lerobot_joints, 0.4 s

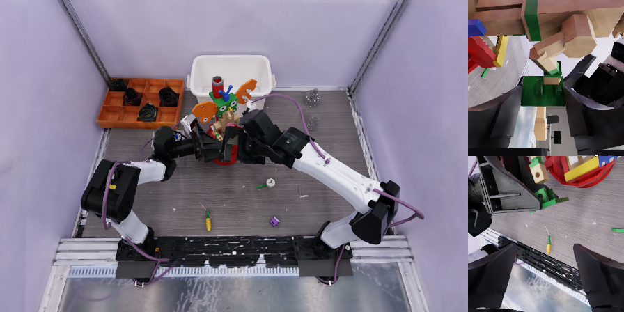R joints 48 84 83 -47 1 46, 234 2 246, 46 51 -73, 18 -86 -49, 86. L joints -18 95 37 53 56 -82, 296 44 197, 28 -96 -3, -7 -5 100, 62. Camera -171 7 968, 49 -1 -87, -1 -100 0
{"right_j1.pos": 48.2, "right_j2.pos": 83.7, "right_j3.pos": 83.2, "right_j4.pos": -46.9, "right_j5.pos": 1.0, "right_j6.pos": 45.7, "right_grip.pos": 100, "left_j1.pos": -17.7, "left_j2.pos": 94.5, "left_j3.pos": 36.9, "left_j4.pos": 53.5, "left_j5.pos": 56.2, "left_j6.pos": -82.1, "left_grip.pos": 72}

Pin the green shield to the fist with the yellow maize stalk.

{"right_j1.pos": 48.2, "right_j2.pos": 83.7, "right_j3.pos": 83.2, "right_j4.pos": -46.9, "right_j5.pos": 1.0, "right_j6.pos": 45.7, "right_grip.pos": 100, "left_j1.pos": -16.9, "left_j2.pos": 95.7, "left_j3.pos": 39.1, "left_j4.pos": 52.5, "left_j5.pos": 57.0, "left_j6.pos": -82.1, "left_grip.pos": 53}
